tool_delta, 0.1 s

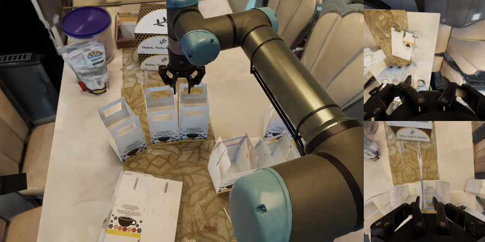R 0 661 601, 0 100 0, 100 0 0, 41. L -327 466 198, -6 88 48, -99 1 -15, 88. Camera 902, 0 81 59, 100 0 0

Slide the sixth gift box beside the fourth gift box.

R502540478500501503501
